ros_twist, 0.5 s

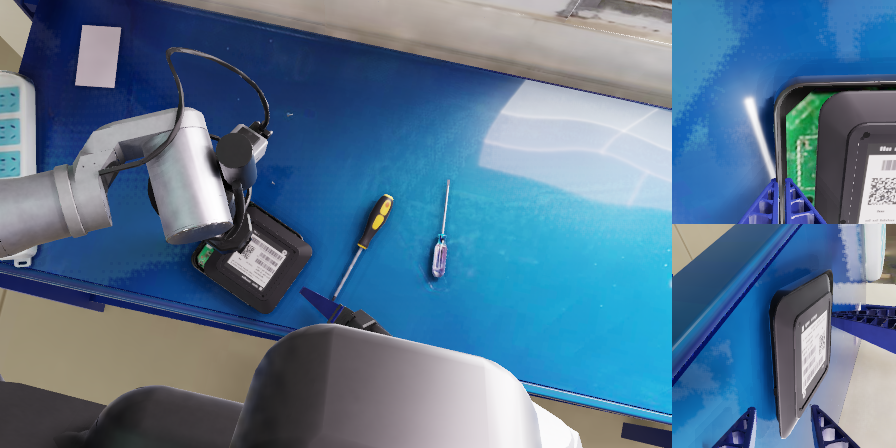R 207 55 35, 35 83 -44, 17 40 90, 31. L 269 198 20, 0 1 -100, -39 -92 -1, 6. Camera 129 8 1139, 16 3 -99, 21 -98 0

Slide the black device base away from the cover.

right_twist: {linear: {x: 0.002, y: 0.004, z: -0.008}, angular: {x: 0.00, y: 0.00, z: 0.00}}
right_gripper: {position: 0.030}
left_twist: {linear: {x: -0.001, y: 0.000, z: 0.000}, angular: {x: -0.01, y: 0.00, z: -0.01}}
left_gripper: {position: 0.051}
